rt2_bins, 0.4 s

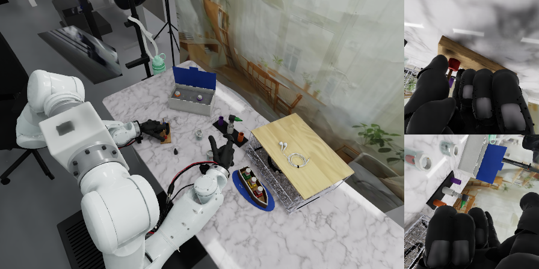R 408 -53 228, 25 95 21, -90 15 41, 57, tips -15 -110 196, 7 -171 202, 11 -119 114, 15 -111 103, 21 -115 96. L 310 239 26, 32 -61 -72, 88 47 0, 27, tips -28 138 200, -21 163 200, -11 118 119, -7 114 105, 2 117 92. Camera 42 -428 964, 37 47 -80, 79 -61 0

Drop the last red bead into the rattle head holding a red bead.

0 128 128 128 128 128 128 89 128 128 128 128 128 128 128 128 128 128 128 128 128 128 128 128 127 128 128 128 128 171 128 128 128 128 128 128 128 128 128 128 128 128 128 128 128
